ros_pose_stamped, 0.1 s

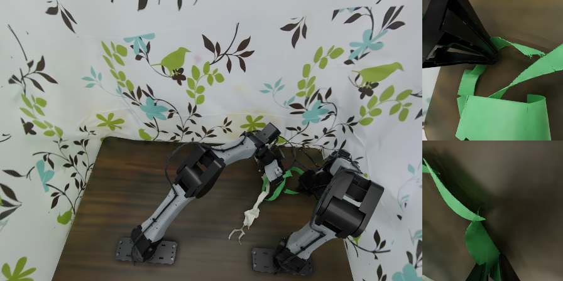R 266 -326 19, 12 27 -95, -73 -63 -27, 10. L 309 -255 58, -26 -74 -62, -36 67 -65, 9. Camera -110 17 898, 55 2 -84, 7 -100 2
right_pose: {position: {x: 0.2655, y: -0.3257, z: 0.0186}, orientation: {x: -0.902, y: 0.405, z: 0.000, w: 0.152}}
right_gripper: {position: 0.0103}
left_pose: {position: {x: 0.3092, y: -0.2546, z: 0.0578}, orientation: {x: 0.118, y: -0.893, z: 0.387, w: 0.195}}
left_gripper: {position: 0.0094}

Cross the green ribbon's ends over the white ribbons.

right_pose: {position: {x: 0.2594, y: -0.2964, z: 0.0214}, orientation: {x: -0.865, y: 0.467, z: -0.039, w: 0.178}}
right_gripper: {position: 0.0000}
left_pose: {position: {x: 0.3091, y: -0.2546, z: 0.0579}, orientation: {x: 0.118, y: -0.893, z: 0.388, w: 0.195}}
left_gripper: {position: 0.0000}
